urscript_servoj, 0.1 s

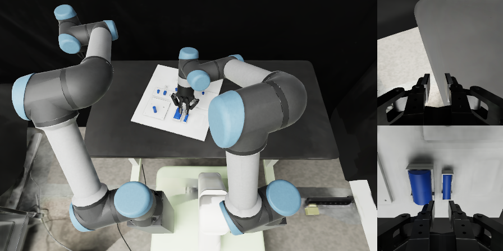R joints -162 -66 102 -109 -78 34, 429 88 77, -34 11 -93, -31 -95 0, 20. L joints -167 -51 70 -109 -90 31, 690 553 135, 1 1 -100, -30 -95 -1, 21. Camera -144 47 1025, 46 2 -89, -1 -100 -2
servoj([-2.8190, -1.1538, 1.7811, -1.8963, -1.3596, 0.6019]) # right
rq_move(196) # right
servoj([-2.9061, -0.8835, 1.2194, -1.9110, -1.5673, 0.5435]) # left
rq_move(193) # left

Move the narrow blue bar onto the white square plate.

servoj([-2.8393, -1.1339, 1.8115, -1.9296, -1.3504, 0.5776]) # right
rq_move(195) # right
